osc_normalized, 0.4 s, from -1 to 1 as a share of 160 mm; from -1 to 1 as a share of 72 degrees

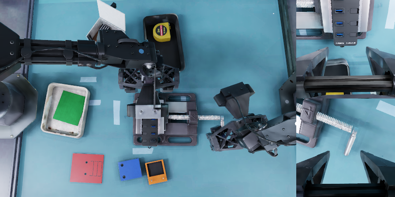R -86 -189 78, 14 13 -98, 34 -94 -8, 51. L 33 22 97, -8 1 -100, 1 100 1, 63. Camera -152 4 806, 22 3 -98, 0 -100 -3

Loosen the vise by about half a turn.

[-0.030, -0.009, -0.241, -0.052, 0.046, -0.191, 0.08, 0.000, 0.000, 0.000, 0.000, 0.000, 0.000, -0.83]
